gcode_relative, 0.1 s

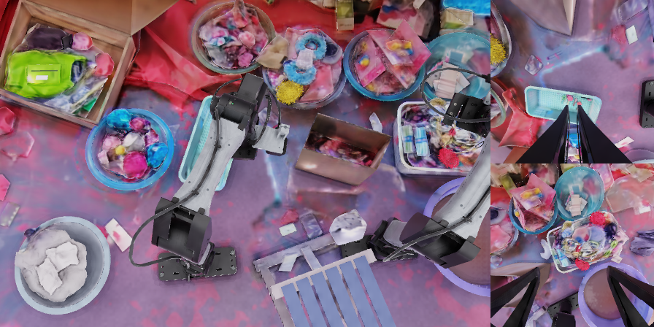R 233 -399 304, 42 -18 -89, -43 -90 -2, 98. L 253 91 178, 5 -14 -99, -98 20 -8, 14. Camera -104 140 1178, 30 -4 -95, -9 -100 1

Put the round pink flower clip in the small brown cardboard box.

T2 G91 G1 X0.8 Y9.3 Z-8.5 A-0.4 B2.6 C8.1 S15.0
